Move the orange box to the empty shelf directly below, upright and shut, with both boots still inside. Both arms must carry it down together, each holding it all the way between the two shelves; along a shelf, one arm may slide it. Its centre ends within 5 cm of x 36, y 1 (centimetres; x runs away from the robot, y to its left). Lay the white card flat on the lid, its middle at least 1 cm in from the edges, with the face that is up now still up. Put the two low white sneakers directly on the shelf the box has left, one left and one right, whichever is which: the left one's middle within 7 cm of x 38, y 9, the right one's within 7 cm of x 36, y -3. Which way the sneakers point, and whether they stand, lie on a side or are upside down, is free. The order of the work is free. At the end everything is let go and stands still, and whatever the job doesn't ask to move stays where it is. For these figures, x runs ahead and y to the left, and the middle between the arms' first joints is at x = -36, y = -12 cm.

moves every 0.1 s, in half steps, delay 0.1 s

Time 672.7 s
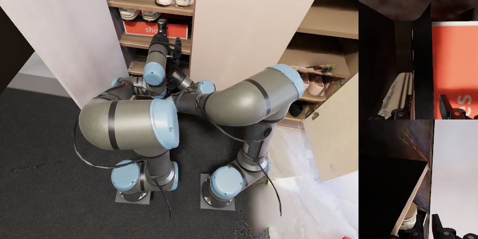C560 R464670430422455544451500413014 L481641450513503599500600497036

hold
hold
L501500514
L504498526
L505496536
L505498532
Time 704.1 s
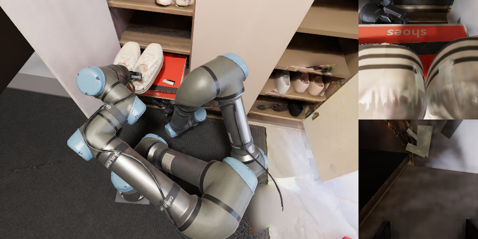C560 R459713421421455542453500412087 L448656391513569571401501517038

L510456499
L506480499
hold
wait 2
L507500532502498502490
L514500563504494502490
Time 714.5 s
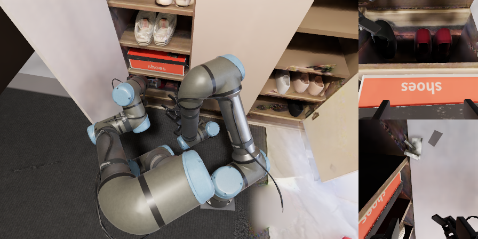C560 R477725407421455542453500412070 L459691414516562577402500520088

done
